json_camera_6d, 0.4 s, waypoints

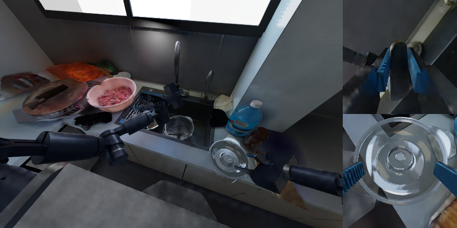R 336 220 539, -35 15 92, 80 -46 38, 88. L 71 -168 859, 45 -41 80, 45 87 20, 20. Base. Head 17 50. Camera 661, -1 -64 -77
{"right": {"position": [0.336, 0.220, 0.539], "rotation": [-0.482, -0.875, -0.040, 0.803, -0.459, 0.381], "gripper": 0.088}, "left": {"position": [0.071, -0.168, 0.859], "rotation": [0.775, -0.268, -0.572, 0.447, 0.873, 0.197], "gripper": 0.020}, "base": [0.000, 0.000, 0.000], "head": [0.301, 0.879]}

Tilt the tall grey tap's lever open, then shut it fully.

{"right": {"position": [0.336, 0.220, 0.539], "rotation": [-0.482, -0.875, -0.041, 0.803, -0.460, 0.379], "gripper": 0.088}, "left": {"position": [0.079, -0.180, 0.862], "rotation": [0.805, -0.370, -0.464, 0.482, 0.863, 0.149], "gripper": 0.014}, "base": [0.000, 0.000, 0.000], "head": [0.299, 0.878]}
